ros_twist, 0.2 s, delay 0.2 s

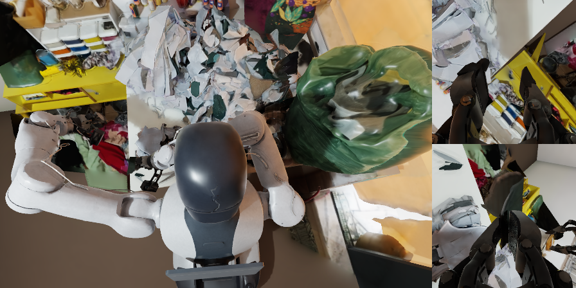R 218 323 214, 6 77 -63, 7 63 78, 9. L 423 482 250, 39 -47 -79, -51 61 -61, 33. Camera -16 -18 1176, 30 -2 -95, -7 -100 -1

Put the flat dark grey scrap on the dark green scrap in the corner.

right_twist: {linear: {x: -0.028, y: 0.069, z: -0.143}, angular: {x: -0.01, y: -0.04, z: 0.31}}
right_gripper: {position: 0.000}
left_twist: {linear: {x: 0.000, y: 0.000, z: 0.000}, angular: {x: 0.00, y: 0.00, z: 0.00}}
left_gripper: {position: 0.034}
